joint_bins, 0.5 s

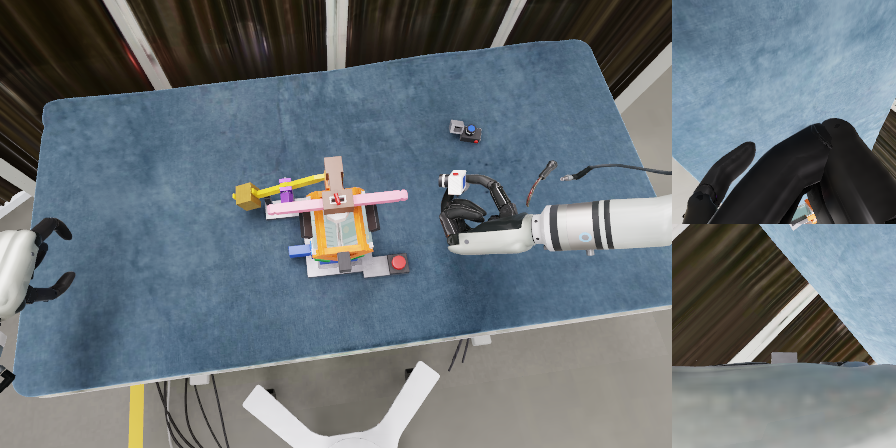R joints 67 -49 -25 -92 -125 59 -94, 400 -204 196, 96 2 -28, -22 68 -70, 16, tips -16 98 105, -35 115 133, -30 86 77, -42 86 60, -61 81 54. L joints -18 -58 -2 -107 75 75 17, 370 359 179, 32 -46 -83, 91 -9 40, 45, tips 12 89 118, 34 127 143, 31 83 84, 45 84 67, 61 81 58. Camera 147 10 760, 35 -5 -93, -14 -99 0

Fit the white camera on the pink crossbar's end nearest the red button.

147 131 121 139 94 120 104 0 128 128 128 128 128 128 128 128 128 128 128 128 128 128 128 128 128 128 128 128 128 128 127 128 128 128 128 128 128 128 128 128 128 128 128 128 128 128
